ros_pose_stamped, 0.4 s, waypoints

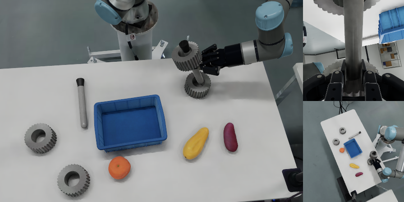R 264 371 145, 33 -85 -40, 94 28 17, 25. Camera 850 440 966, -42 -17 -89, -39 92 1
pose: {position: {x: 0.2641, y: 0.3711, z: 0.1448}, orientation: {x: 0.538, y: 0.643, z: -0.265, w: 0.477}}
gripper: {position: 0.0246}

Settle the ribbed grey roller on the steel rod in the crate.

pose: {position: {x: 0.2646, y: 0.3754, z: 0.1201}, orientation: {x: 0.552, y: 0.645, z: -0.256, w: 0.464}}
gripper: {position: 0.0004}
